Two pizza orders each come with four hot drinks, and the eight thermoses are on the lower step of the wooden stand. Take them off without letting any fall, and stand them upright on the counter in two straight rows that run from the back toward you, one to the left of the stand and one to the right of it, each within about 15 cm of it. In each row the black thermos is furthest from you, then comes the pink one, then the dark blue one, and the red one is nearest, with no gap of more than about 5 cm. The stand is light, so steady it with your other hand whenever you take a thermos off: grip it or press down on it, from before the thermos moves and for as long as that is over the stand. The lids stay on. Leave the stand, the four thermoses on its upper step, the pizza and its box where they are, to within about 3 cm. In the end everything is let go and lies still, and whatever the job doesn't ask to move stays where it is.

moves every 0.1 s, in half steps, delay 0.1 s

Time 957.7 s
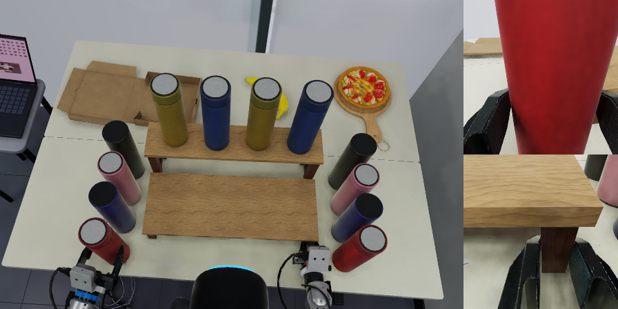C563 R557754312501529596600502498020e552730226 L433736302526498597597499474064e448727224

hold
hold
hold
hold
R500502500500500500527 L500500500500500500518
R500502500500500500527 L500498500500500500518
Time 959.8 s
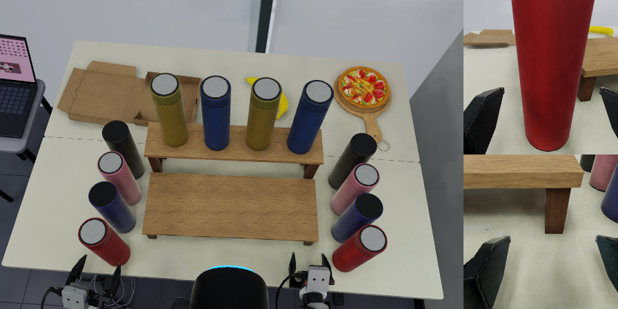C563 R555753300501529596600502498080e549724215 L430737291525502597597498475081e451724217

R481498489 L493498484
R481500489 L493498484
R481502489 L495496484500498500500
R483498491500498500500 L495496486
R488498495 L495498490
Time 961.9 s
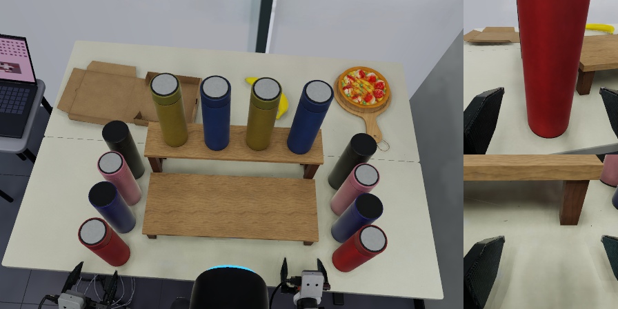C563 R551753297500530595600503499081e547723213 L429737288524503597597499476081e451722216

done
